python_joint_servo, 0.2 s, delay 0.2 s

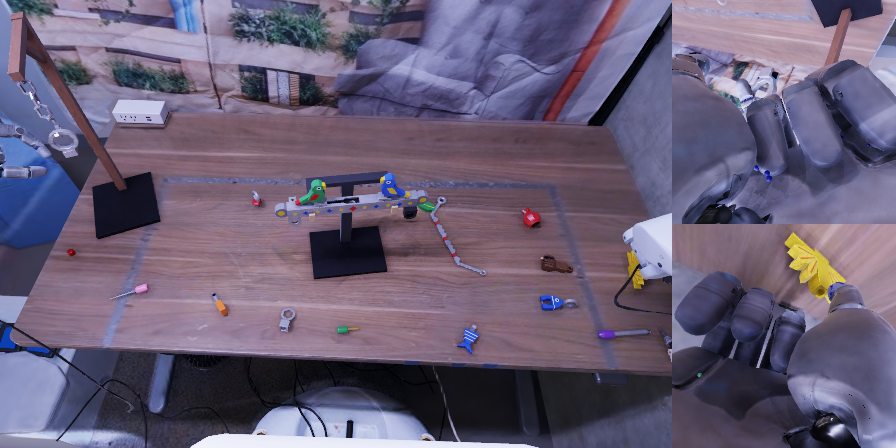R joints -17 -68 -49 -82 56 -64 -35, 547 -638 84, 26 -1 -97, 12 99 2, 36, tips -51 -141 240, -48 -187 240, -19 -135 143, 4 -133 146, 21 -137 140. L joints 54 67 -19 -60 -19 -26 -53, 513 544 336, 13 -62 -77, 93 34 -12, 30, tips -81 147 216, -82 188 217, -35 141 113, -14 141 110, 7 145 107. Camera 30 10 881, 58 4 -81, 6 -100 0
right.servo_j([-0.294, -1.183, -0.862, -1.423, 0.984, -1.116, -0.619])
right.gripper.move(0.036)
right.move_thumb(-0.051, -0.141, 0.240)
right.move_index(-0.048, -0.187, 0.240)
right.move_middle(-0.019, -0.135, 0.143)
right.move_ring(0.004, -0.133, 0.146)
right.move_little(0.021, -0.137, 0.140)
left.servo_j([0.936, 1.164, -0.334, -1.055, -0.335, -0.459, -0.917])
left.gripper.move(0.030)
left.move_thumb(-0.081, 0.147, 0.216)
left.move_index(-0.082, 0.188, 0.217)
left.move_middle(-0.035, 0.141, 0.113)
left.move_ring(-0.014, 0.141, 0.110)
left.move_little(0.007, 0.145, 0.107)

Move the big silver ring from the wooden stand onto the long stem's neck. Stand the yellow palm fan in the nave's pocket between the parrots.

right.servo_j([-0.287, -1.185, -0.874, -1.423, 0.995, -1.113, -0.624])
right.gripper.move(0.035)
right.move_index(-0.048, -0.186, 0.240)
left.servo_j([0.546, 1.184, -0.072, -0.840, -0.217, -0.508, -0.971])
